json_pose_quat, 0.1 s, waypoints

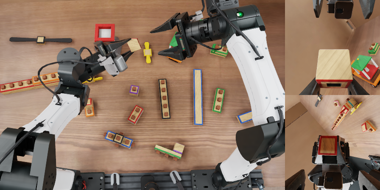R 371 -37 307, 10 84 -53, -66 -34 -67, 60. L 388 47 258, 50 -87 0, -66 -38 -65, 30. Camera 27 25 885, 31 -2 -95, -3 -100 1
{"right": {"position": [0.371, -0.037, 0.307], "rotation": [0.469, -0.808, 0.332, 0.129], "gripper": 0.060}, "left": {"position": [0.388, 0.047, 0.258], "rotation": [0.119, 0.450, -0.544, 0.698], "gripper": 0.030}}

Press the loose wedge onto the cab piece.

{"right": {"position": [0.371, -0.037, 0.308], "rotation": [0.469, -0.809, 0.330, 0.131], "gripper": 0.061}, "left": {"position": [0.380, 0.041, 0.259], "rotation": [0.125, 0.427, -0.561, 0.699], "gripper": 0.000}}
